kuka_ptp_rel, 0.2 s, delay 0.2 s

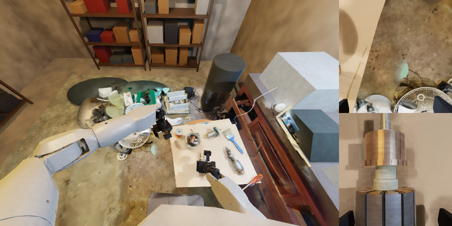R joints 18 -26 28 102 -51 -35 -41, 356 -171 23, 45 -3 -89, -4 -100 1, 73. L joints 47 39 -76 -87 -22 -16 77, 501 114 163, -21 -12 -97, -49 87 0, 74. Torso joints -205. Base. Camera 158 61 907, 57 2 -82, 4 -100 0

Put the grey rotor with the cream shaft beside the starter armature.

R: PTP_REL {A1 -0.57, A2 0.01, A3 0.56, A4 -0.97, A5 0.39, A6 0.80, A7 1.40}
R: GRIP(57.0)
L: GRIP(75.8)
